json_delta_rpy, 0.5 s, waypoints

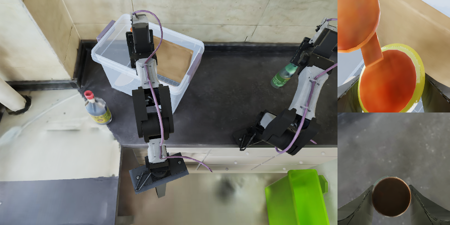R 181 -443 218, 56 -63 -54, -75 -67 0, 34. L 486 143 183, 88 -12 -46, -16 -99 -4, 53. Camera -168 275 895, 40 -17 -90, -35 -94 2

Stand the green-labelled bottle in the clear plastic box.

{"right": {"position": {"x": -0.1, "y": 0.1, "z": -0.2}, "rotation": {"roll": 0.0, "pitch": 0.1, "yaw": 0.0}, "grip": 0.00}, "left": {"position": {"x": -9.5, "y": -5.8, "z": -31.1}, "rotation": {"roll": -0.7, "pitch": 3.9, "yaw": -1.7}, "grip": 0.14}}
